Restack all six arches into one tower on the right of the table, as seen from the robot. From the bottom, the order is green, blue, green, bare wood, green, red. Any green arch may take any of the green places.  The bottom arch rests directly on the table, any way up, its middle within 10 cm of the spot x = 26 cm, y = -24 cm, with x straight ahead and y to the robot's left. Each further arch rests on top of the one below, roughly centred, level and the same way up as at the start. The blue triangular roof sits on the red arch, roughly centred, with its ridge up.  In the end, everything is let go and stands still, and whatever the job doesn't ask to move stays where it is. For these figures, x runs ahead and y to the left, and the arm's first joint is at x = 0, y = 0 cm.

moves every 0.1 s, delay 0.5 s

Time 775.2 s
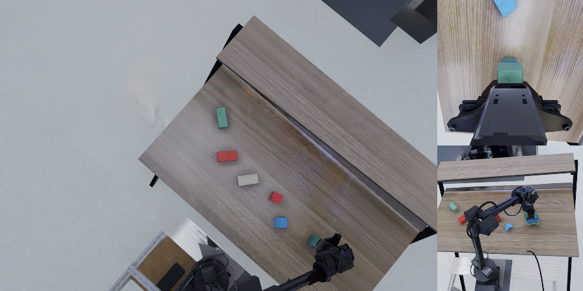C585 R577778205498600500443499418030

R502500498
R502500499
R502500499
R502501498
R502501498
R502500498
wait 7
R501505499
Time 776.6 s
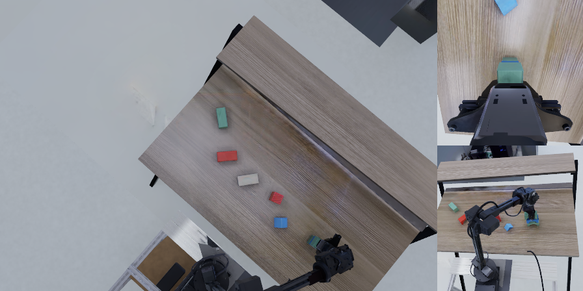C585 R577778205498600500443499418030

R500512498500500502490
R498510498500501502514
R498506499500501502513
R499503499500501501511
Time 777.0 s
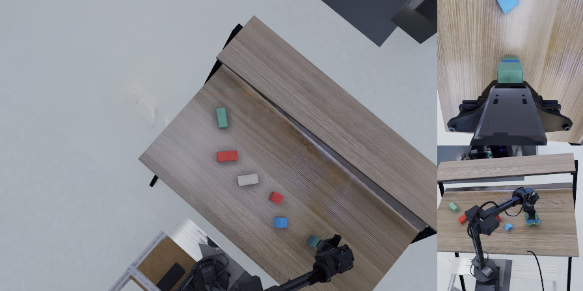C585 R577778204498600499444499417030

R499503499
R499502499
R499502499
R502482500501501498515
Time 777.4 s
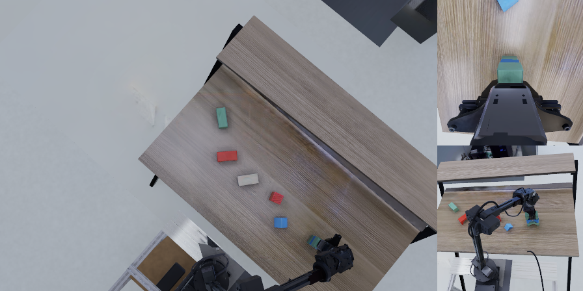C585 R577780204499600500444499417040

R504462500501501495515
R498458506501498496509
R489461510501495500500
R471481520500490503500
R458496529500486503500
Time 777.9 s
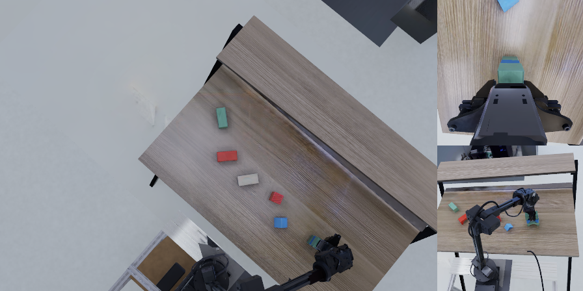C585 R577780204499600500444499417044

R447504537500480503500
R445508539500476502500
R446509540501474500500
R448510541501473500500
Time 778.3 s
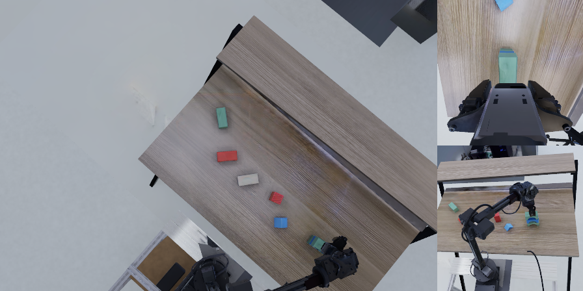C585 R577766206507600502448505415055

R448512541500475501500
R448513541500478502500
R453518534499483503500
R459523528497487504500
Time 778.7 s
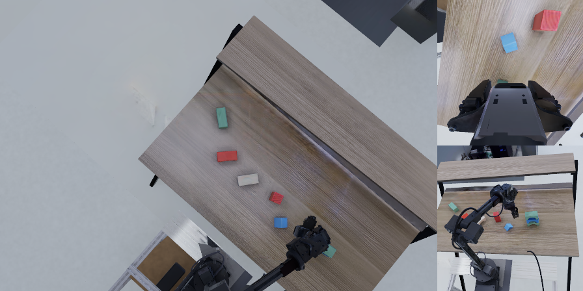C585 R558769219502600500472501404055

R473521517498492503500
R484519508498496502500
R494508501
R499500498500502501500
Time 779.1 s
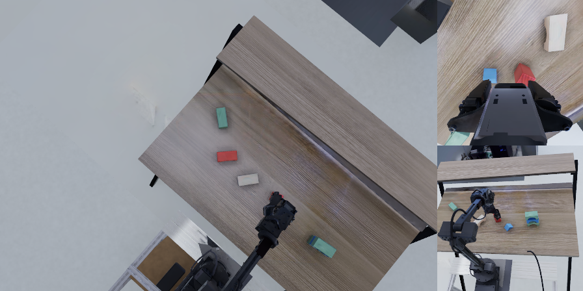C585 R538773235503600502509501400055

R500498498501503500500
hold
hold
hold
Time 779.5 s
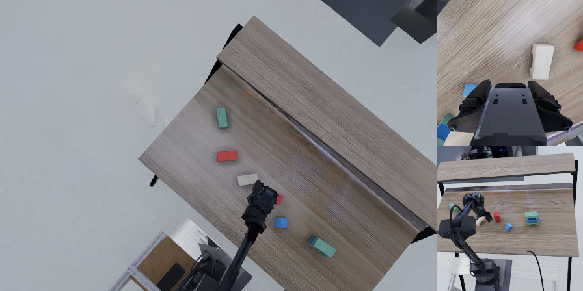C585 R531780240501600499518499402055

hold
hold
hold
hold
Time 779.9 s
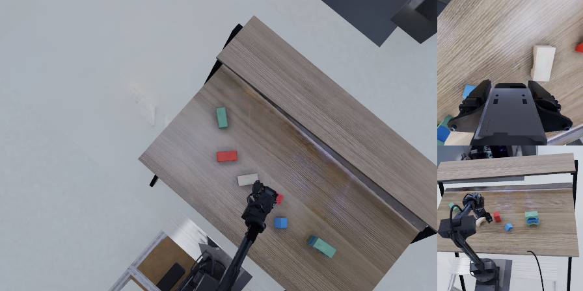C585 R531780240501600499518499402055

R499502510
R498505519501499500500
R492510528502500500500
R485515534
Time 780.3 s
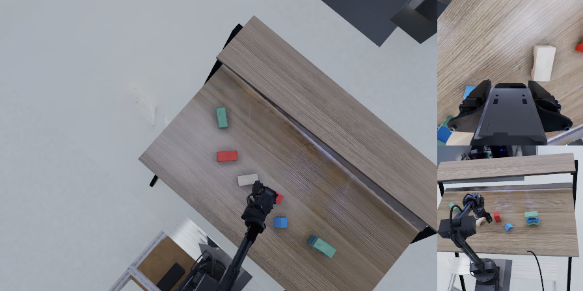C585 R531780239501600499517499401055

R484520530
R487523523500499501500
R490527509498500502500
R491530498496499502500
R493523496497499501500
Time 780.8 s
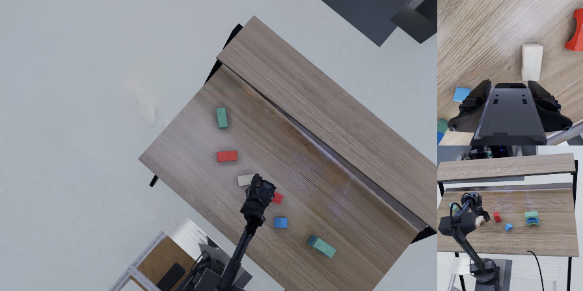C585 R529782248502600501514501401055

R494515498
R498505500499499500460
R502498500500499500460
R502499499500499500460
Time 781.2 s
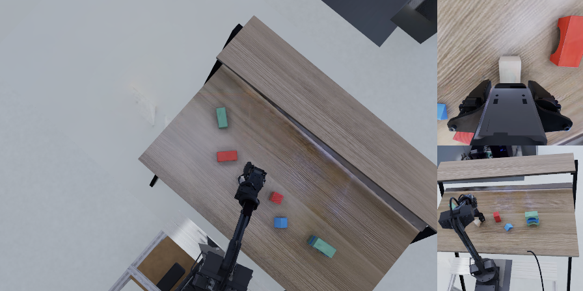C585 R525791254501600501514501401055

R501499500500499500471
R499501500499499500471
R500501499499499500471
hold
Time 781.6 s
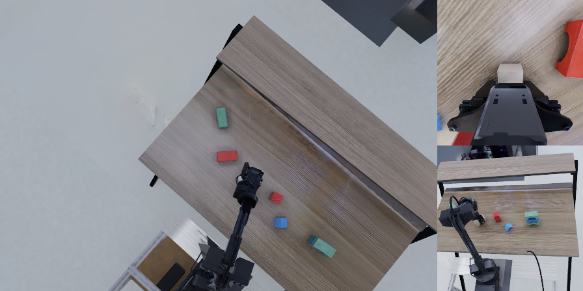C585 R524794253501600500515500401030

hold
R501483503502501500490
R502465507504502499490
R512449495503507499490
R521442481501513500490
R533447467500516500490
R545455457499518500490
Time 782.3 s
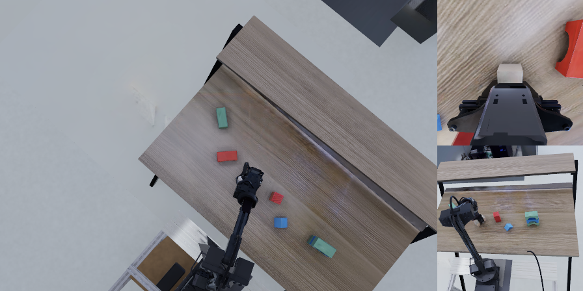C585 R524793253501600501515501401030

R549467450498520500490
R552474447498522500490
R551489447496522503490
R551500447494522506490
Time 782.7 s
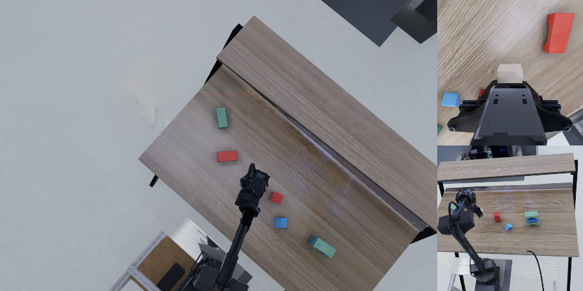C585 R531774249503600506503506400030

R548502448495520506490
R547500449497518504490
R540499455498514503490
R535501459498511504490
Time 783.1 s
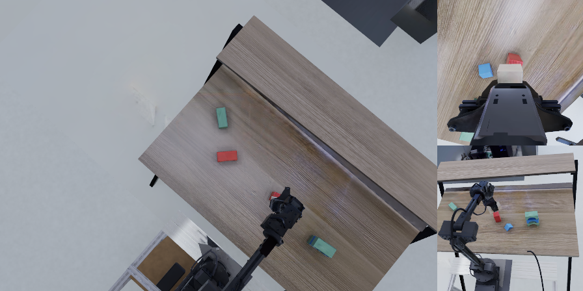C585 R551764231505600505473506404030

R521514470497507504490
R511525478497505504490
R503523486498502503490
R502518492
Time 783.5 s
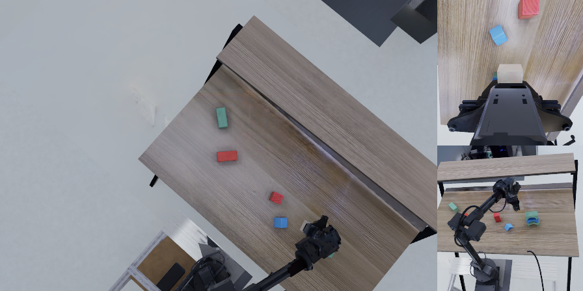C585 R571763214504600503450505413030

R501505496
R500496499499499499490
R500497499
hold
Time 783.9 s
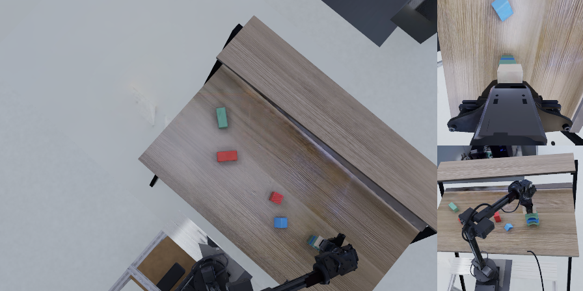C585 R576768206500600501443500418030

hold
hold
hold
hold
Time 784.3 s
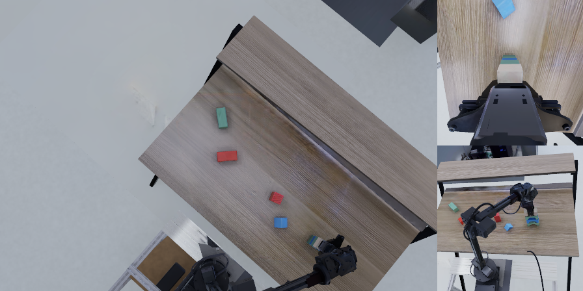C585 R577771205499600501443500418030

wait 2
R500506499
R501512498500500502490
R501509499500500501514
R501505499500500500513
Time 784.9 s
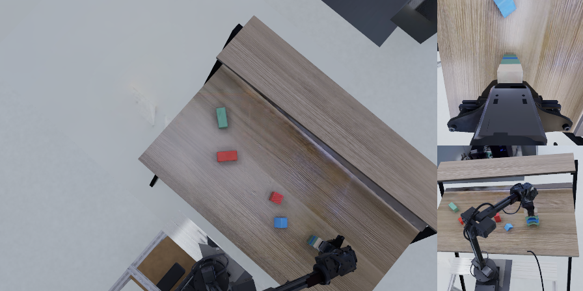C585 R577771205499600500443499418030

R501505499500500501511
R500503499
R500503500
R500503500
R501502499
R502481500501501497514
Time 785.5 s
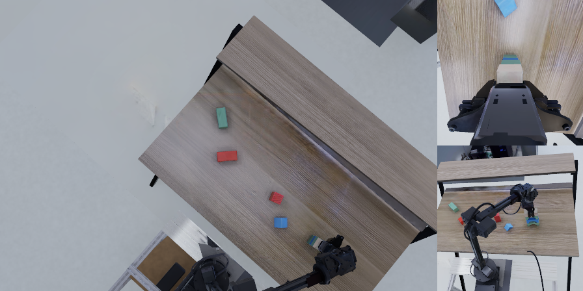C585 R577772205499600500443499418041

R503461501502500494514
R497458509502502496509
R488462516501503499500
R474485532501506502500
R463500545501508502500
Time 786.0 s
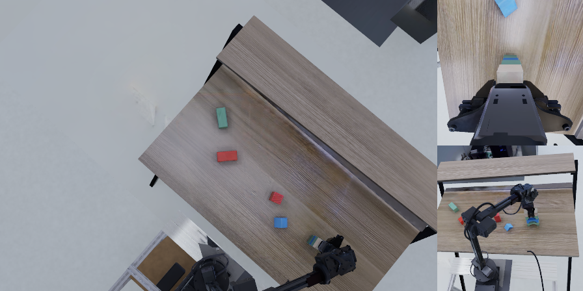C585 R577772205499600500443499418047

R455508555502509503500
R454511557502511503500
R455519558500512504500
R456527559498513505500
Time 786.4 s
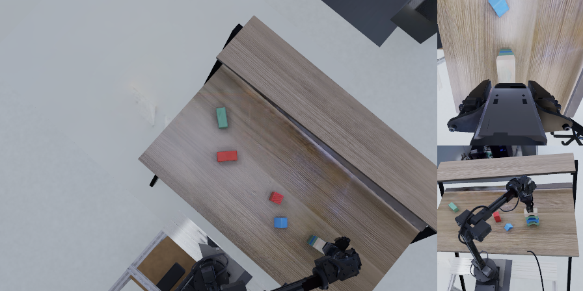C585 R576758209507600502437506423055

R457521561500514503500
R459514561501514501500
R459510561502514500500
R458511560502515500500
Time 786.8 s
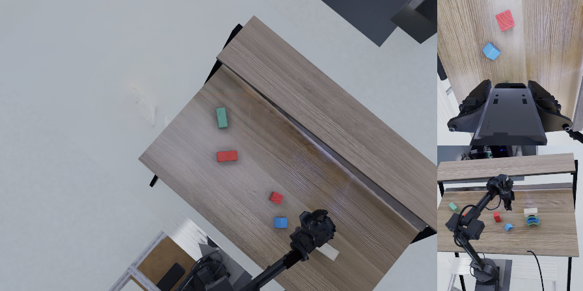C585 R560762226502600501425502434055

R456514556500515502500
R456515553499514502500
R456515553499512502500
R455515553498511502500
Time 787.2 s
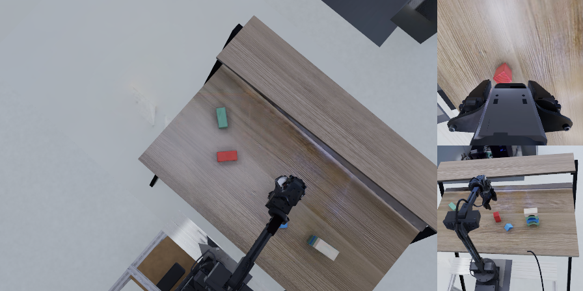C585 R543768251501600499410501456055

R457514544497507503500
R460515535496504503500
R472515522497502502500
R481516512499500502500
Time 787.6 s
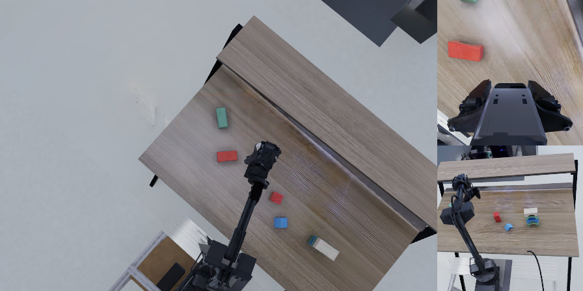C585 R529773274503600503403503477055

R492507501499501502500
R500497498500503501500
R501496498
hold
